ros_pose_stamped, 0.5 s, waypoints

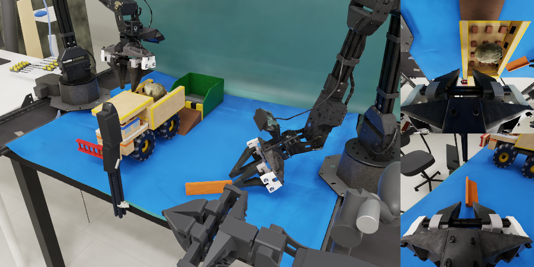R -171 -203 39, -49 70 -51, 82 57 0, 29. L -97 159 173, -12 -1 -99, 0 -100 1, 34. Camera -777 -448 546, 75 42 -51, 49 -87 0
right_pose: {position: {x: -0.1711, y: -0.2034, z: 0.0387}, orientation: {x: -0.401, y: -0.771, z: -0.228, w: 0.438}}
right_gripper: {position: 0.0285}
left_pose: {position: {x: -0.0966, y: 0.1589, z: 0.1727}, orientation: {x: 0.998, y: -0.003, z: -0.062, w: 0.007}}
left_gripper: {position: 0.0337}

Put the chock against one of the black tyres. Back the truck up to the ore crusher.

right_pose: {position: {x: -0.1754, y: -0.1971, z: 0.0294}, orientation: {x: -0.398, y: -0.770, z: -0.231, w: 0.443}}
right_gripper: {position: 0.0278}
left_pose: {position: {x: -0.0976, y: 0.1628, z: 0.1520}, orientation: {x: 0.998, y: -0.005, z: -0.063, w: 0.000}}
left_gripper: {position: 0.0340}
